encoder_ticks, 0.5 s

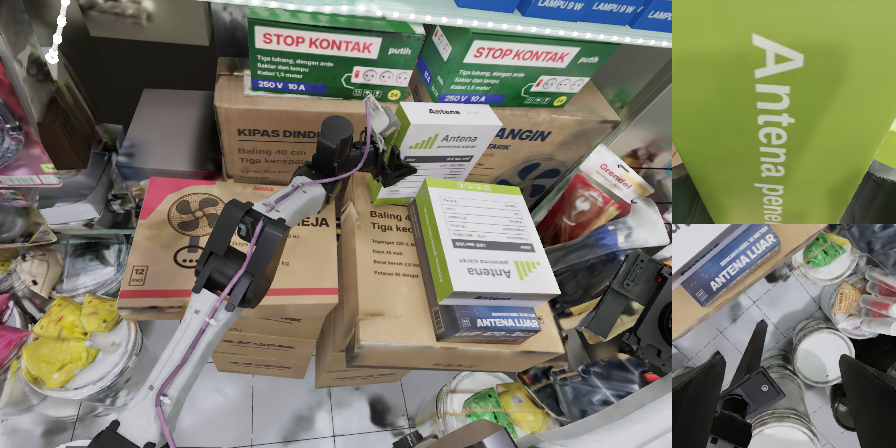R joints -65 78 101 -84 -15 -27, 136 -411 522, 44 -33 -84, -56 -83 3, 86. L joints -27 157 131 34 45 -8, 573 -235 372, 31 -95 9, -95 -31 4, 64. Camera -2 4 914, 57 -12 -81, 0 -99 15
1307,2931,3198,1097,1875,1737,86,1745,3835,3533,2436,2559,1962,64

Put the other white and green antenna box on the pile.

1307,2931,3198,1097,1875,1737,87,1747,3770,3507,2424,2545,1956,23
